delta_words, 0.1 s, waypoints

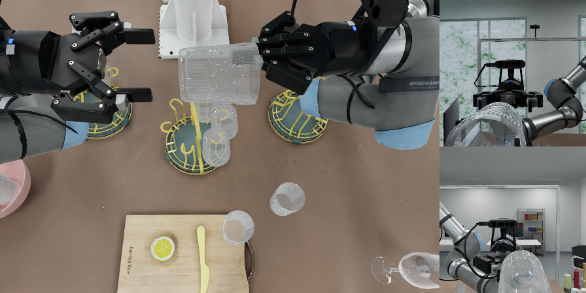R -63 281 234, 100 0 6, 6 1 -100, 88. L 49 298 273, -99 0 -12, -12 0 99, 8. Camera 815, 6 91 41, 100 -7 0

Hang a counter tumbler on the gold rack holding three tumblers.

R right 22 down 20 away 1 ccw 1 L right 0 tipaway 0 close 8
